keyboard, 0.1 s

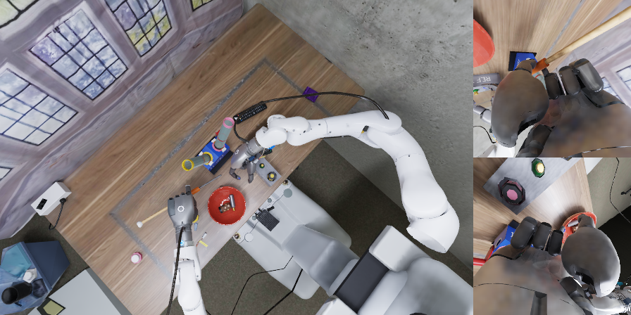R 39 1009 90, 26 78 -57, 82 -49 -30, 39, tips -51 -136 237, -47 -186 237, -17 -140 135, 2 -140 134, 18 -144 125. L -177 955 25, -18 93 33, -44 -38 82, 15, tips -56 152 225, -56 177 225, -28 144 137, -6 147 132, 11 152 128. Camera 1123, 0 98 17, 100 0 0

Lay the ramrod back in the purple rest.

R> d7 r3 w10 k3 e3 l1 z3 L> d12 w4 e1 x15
